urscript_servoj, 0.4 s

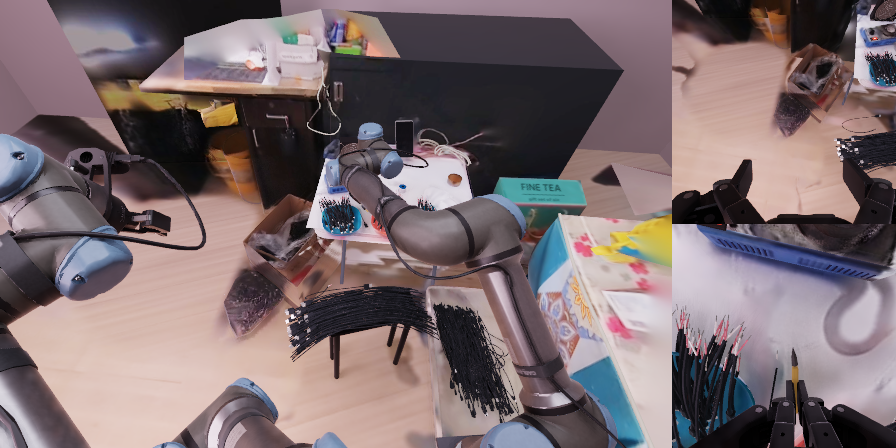R joints -70 -148 -46 -79 91 -4, 826 -139 27, -1 0 -100, 41 -91 0, 6. L joints -45 -53 -109 -86 72 40, 370 366 426, 49 2 -87, 2 -100 -1, 88. Camera -83 16 921, 68 -4 -74, -5 -100 0
servoj([-1.2198, -2.5781, -0.7944, -1.3768, 1.5858, -0.0694]) # right
rq_move(238) # right
servoj([-0.7872, -0.9277, -1.9016, -1.4989, 1.2586, 0.6983]) # left
rq_move(0) # left

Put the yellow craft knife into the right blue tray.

servoj([-1.2615, -2.4289, -0.9109, -1.4010, 1.5794, -0.3486]) # right
rq_move(255) # right
